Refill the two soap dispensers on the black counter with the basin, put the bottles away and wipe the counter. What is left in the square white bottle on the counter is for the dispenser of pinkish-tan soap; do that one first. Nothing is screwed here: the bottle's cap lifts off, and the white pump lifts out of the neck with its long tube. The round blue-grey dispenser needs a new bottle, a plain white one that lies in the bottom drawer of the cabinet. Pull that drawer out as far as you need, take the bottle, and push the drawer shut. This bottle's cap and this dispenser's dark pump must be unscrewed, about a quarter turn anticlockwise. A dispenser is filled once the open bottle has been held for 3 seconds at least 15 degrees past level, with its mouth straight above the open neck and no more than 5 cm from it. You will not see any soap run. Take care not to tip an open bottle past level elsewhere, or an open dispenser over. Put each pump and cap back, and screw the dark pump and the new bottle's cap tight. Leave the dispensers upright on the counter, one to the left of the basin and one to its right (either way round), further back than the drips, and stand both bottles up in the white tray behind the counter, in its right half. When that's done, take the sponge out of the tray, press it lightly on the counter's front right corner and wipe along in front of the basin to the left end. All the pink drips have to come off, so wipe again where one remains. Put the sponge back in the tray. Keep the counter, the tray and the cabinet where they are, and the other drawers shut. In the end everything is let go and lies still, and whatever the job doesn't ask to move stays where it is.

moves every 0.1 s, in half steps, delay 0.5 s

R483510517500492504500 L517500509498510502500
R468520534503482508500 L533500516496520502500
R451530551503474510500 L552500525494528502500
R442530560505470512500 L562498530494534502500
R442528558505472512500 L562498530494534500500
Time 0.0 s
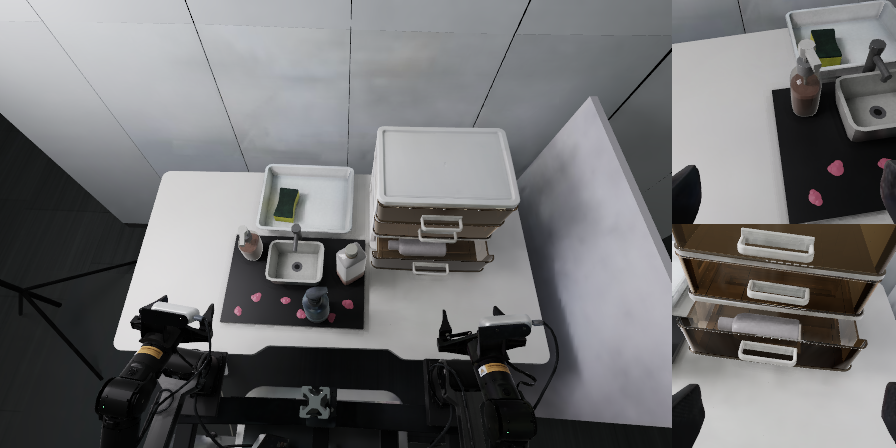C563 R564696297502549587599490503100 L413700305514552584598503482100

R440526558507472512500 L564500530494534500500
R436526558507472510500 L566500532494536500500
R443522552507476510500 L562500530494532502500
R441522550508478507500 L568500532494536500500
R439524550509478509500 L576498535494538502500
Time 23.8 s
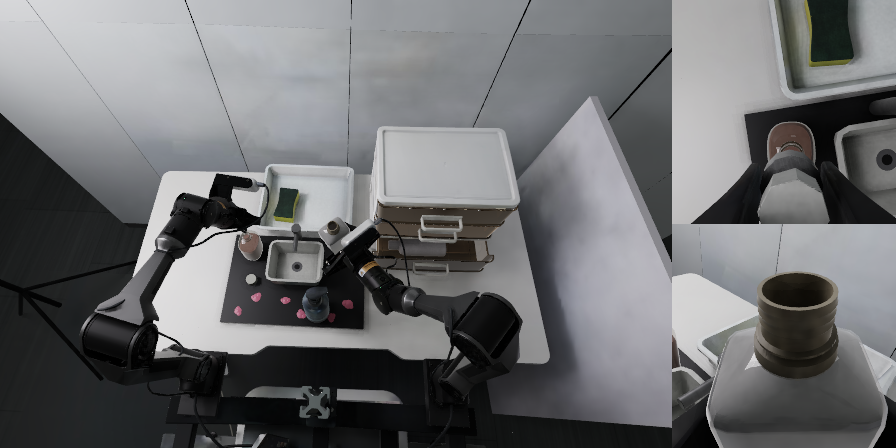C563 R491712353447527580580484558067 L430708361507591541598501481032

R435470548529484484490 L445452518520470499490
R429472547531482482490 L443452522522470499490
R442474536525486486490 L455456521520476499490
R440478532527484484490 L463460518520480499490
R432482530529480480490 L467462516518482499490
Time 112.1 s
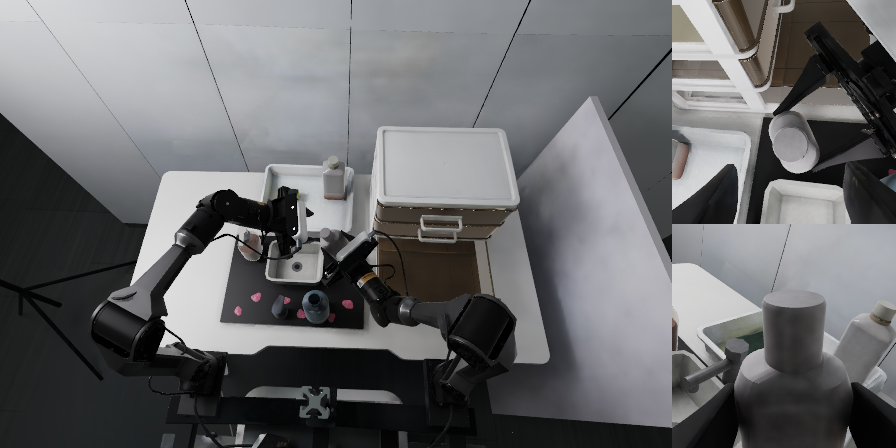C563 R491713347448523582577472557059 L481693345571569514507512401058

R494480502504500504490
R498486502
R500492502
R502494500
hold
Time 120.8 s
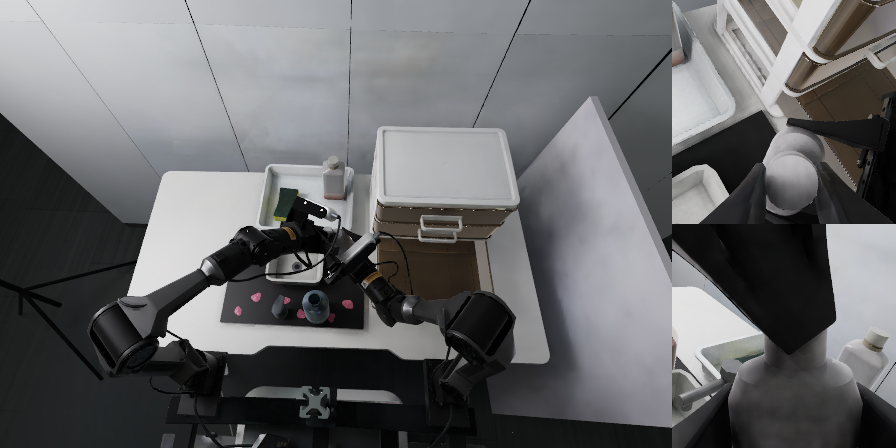C563 R492709347443513581576469558060 L490701345558569544578469446026

L500502500485460509490
L500504498487462509490
R494490498 L502518494483464511490
R490486497506496500490 L501526490485472513490
R492488497506496500490 L503526490487478515490
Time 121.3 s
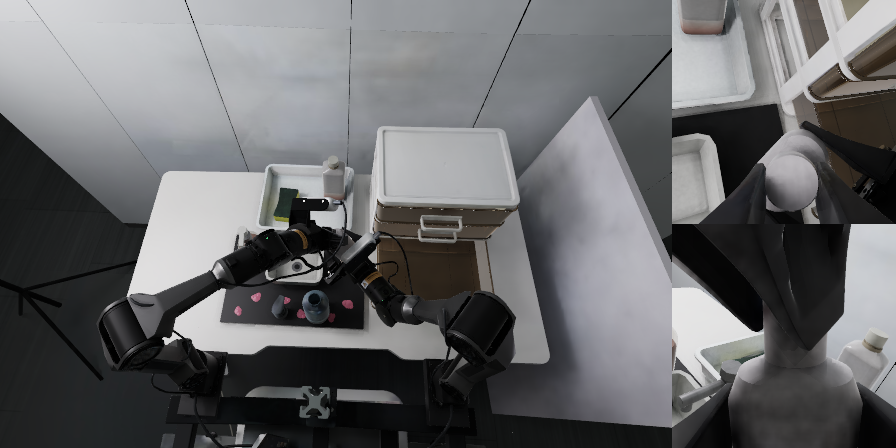C563 R492709347444513582576469557060 L490700345543575550590463478026

R492488497506496500490 L495508490493490514490
R492488499504496500490 L489492491497498514490
R494488498 L487480491501504514490
R498490500 L479478489499506516490
R502490506 L477496487497504518490
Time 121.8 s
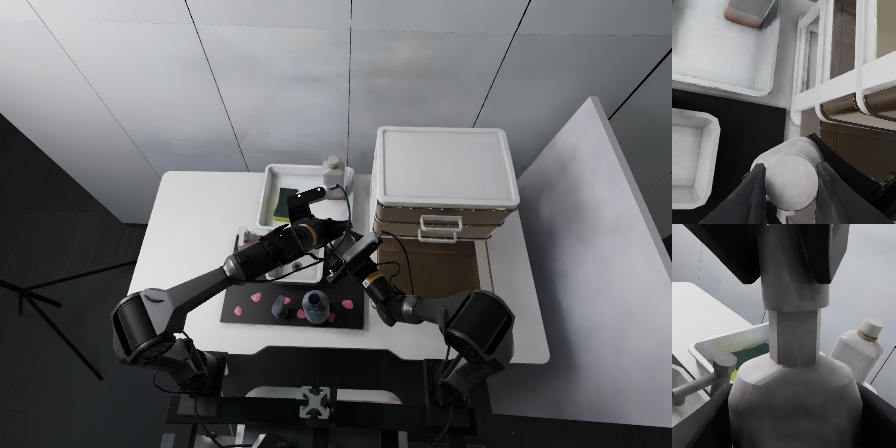C563 R494711348446515583577470556060 L489697346530579553591460508026

R504490506502504506490 L481514489495502518490
R504490506502504504490 L485528491495502518490
R504492506 L485532491495502518490
R504494504 L487532491495502518490
R504494504 L486532493495502518490
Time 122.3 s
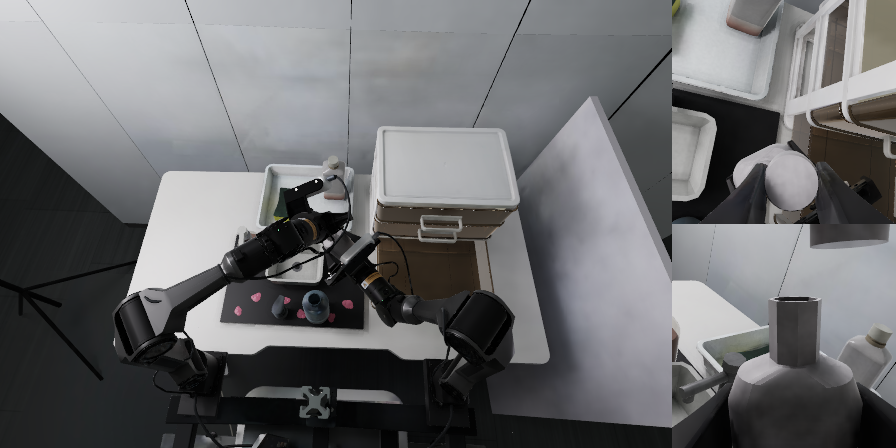C563 R492711347443515581575468558060 L489689346530579554590458511026

R502494502 L488528495497502516490
L494524496499502512490
L498518498499502508490
L500512500498502506490
L500506500
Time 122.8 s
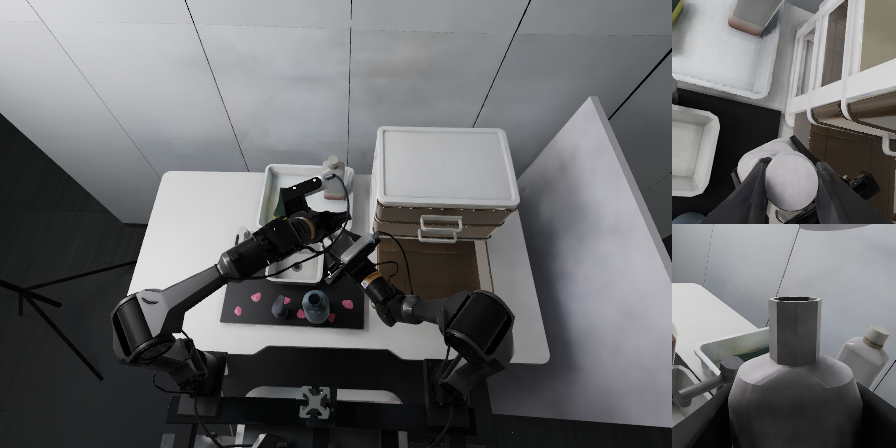C563 R492710347444514582575468557060 L488688346529579553591459511026

hold
hold
hold
hold
hold
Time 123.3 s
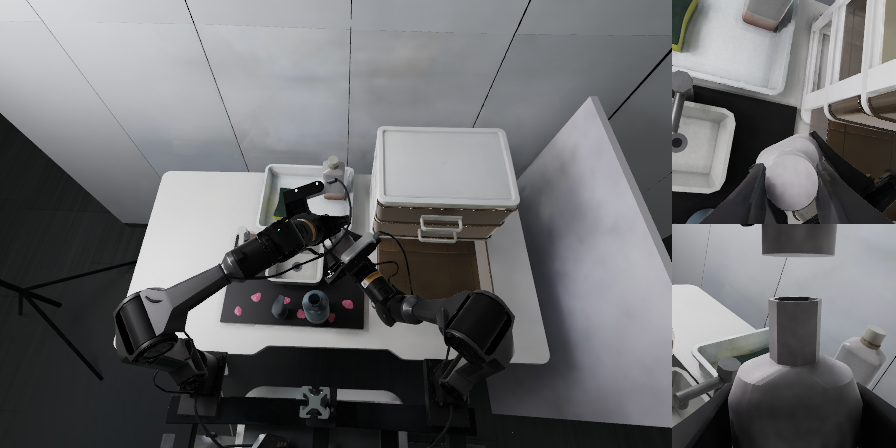C563 R492710348444514582576469557060 L486691345525582552593465511026

R500504494504494494490 L492496501
R497508488509490487490 L482496501
R492512476519482479490 L466498502
R494518470524478470490 L456498503
R494524466526474466490 L468496502
R492530464524474464490 L488494503502500494490
R492530464524474464490 L498492502502500494490
R492532464524474464490 L502492500502500494490
R492532464526474464490 L502492500
